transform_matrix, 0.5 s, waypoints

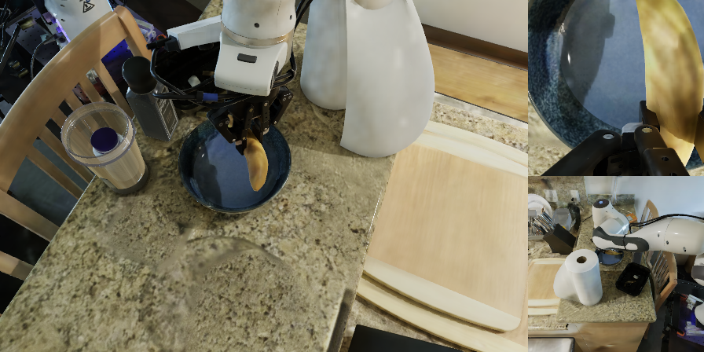R 685 -90 99, 8 -20 -98, 28 95 -17, 28. Camera 916 -320 641, -29 33 -90, 75 66 0
matrix: -0.957 0.279 0.085 0.685 0.258 0.946 -0.196 -0.090 -0.135 -0.166 -0.977 0.099; gripper: 0.028

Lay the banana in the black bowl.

matrix: -0.956 0.280 0.088 0.684 0.259 0.946 -0.196 -0.090 -0.138 -0.165 -0.977 0.063; gripper: 0.027
